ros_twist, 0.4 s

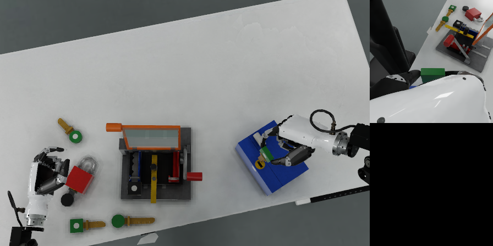R 322 -224 201, -23 73 -65, 95 32 2, 35, tips -19 114 202, -19 173 220, -32 110 174, -53 115 167, -72 125 156. L 436 248 186, 39 -78 49, 92 31 -24, 25, tips 30 115 189, 33 176 200, 39 126 148, 60 131 142, 81 134 135. Camera 170 16 1276, 25 -6 -97, -24 -97 0

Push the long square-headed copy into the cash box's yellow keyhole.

right_twist: {linear: {x: -0.001, y: 0.001, z: -0.003}, angular: {x: 0.00, y: 0.01, z: 0.00}}
right_gripper: {position: 0.000}
right_thumb: {thumb_x: 0.000, thumb_y: 0.000, thumb_z: 0.000}
right_index: {index_x: 0.000, index_y: 0.000, index_z: 0.000}
right_middle: {middle_x: 0.000, middle_y: 0.000, middle_z: 0.000}
right_ring: {ring_x: 0.000, ring_y: 0.000, ring_z: 0.000}
right_little: {little_x: 0.000, little_y: 0.000, little_z: 0.000}
left_twist: {linear: {x: -0.001, y: -0.004, z: -0.002}, angular: {x: 0.00, y: 0.00, z: 0.00}}
left_gripper: {position: 0.031}
left_thumb: {thumb_x: 0.000, thumb_y: 0.000, thumb_z: 0.000}
left_index: {index_x: 0.000, index_y: 0.000, index_z: 0.000}
left_middle: {middle_x: 0.000, middle_y: 0.000, middle_z: 0.000}
left_ring: {ring_x: 0.000, ring_y: 0.000, ring_z: 0.000}
left_little: {little_x: 0.000, little_y: 0.000, little_z: 0.000}
